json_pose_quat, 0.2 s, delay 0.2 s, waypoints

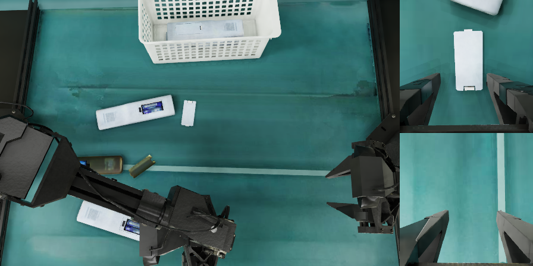R -87 -238 140, 2 57 -82, 100 -2 0, 39. L -174 26 28, -2 28 -96, 100 5 -1, 40. Camera -164 3 809, 26 0 -96, 1 -100 0
{"right": {"position": [-0.087, -0.238, 0.140], "rotation": [0.208, -0.683, -0.667, -0.215], "gripper": 0.039}, "left": {"position": [-0.174, 0.026, 0.028], "rotation": [0.104, -0.682, -0.718, -0.093], "gripper": 0.040}}

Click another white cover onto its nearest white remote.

{"right": {"position": [-0.088, -0.239, 0.141], "rotation": [0.207, -0.683, -0.667, -0.214], "gripper": 0.040}, "left": {"position": [-0.171, 0.028, 0.012], "rotation": [0.108, -0.678, -0.721, -0.098]}}
